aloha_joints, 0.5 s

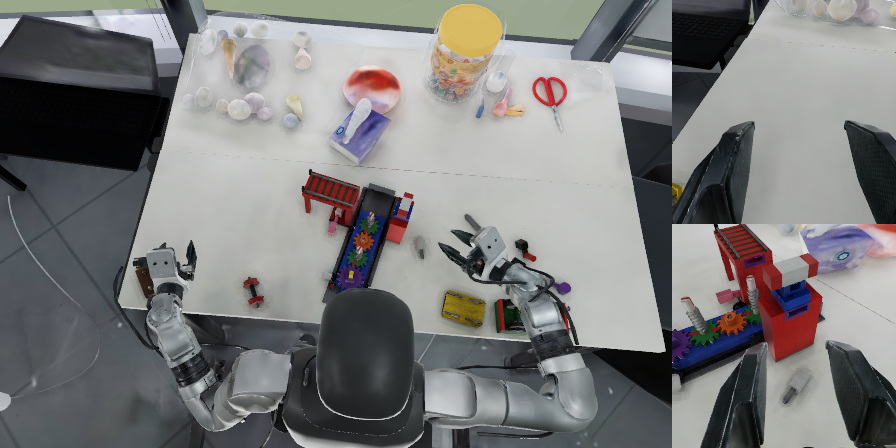R joints -5 -84 1 -15 71 13 34, 298 -172 159, 61 70 -38, 75 -66 0, 33. L joints 7 26 50 -20 -24 39 -27, 253 381 97, 93 18 -31, 19 -98 -1, 50. Camera -41 37 993, 39 2 -92, 9 -100 2
[0.126, 0.454, 0.872, -0.352, -0.417, 0.689, -0.478, 0.58, -0.095, -1.461, 0.022, -0.266, 1.234, 0.225, 0.599, 0.39]

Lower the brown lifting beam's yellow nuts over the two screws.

[0.182, 0.223, 1.092, -0.400, -0.228, 0.846, -0.451, 0.59, -0.095, -1.461, 0.022, -0.266, 1.234, 0.225, 0.599, 0.39]
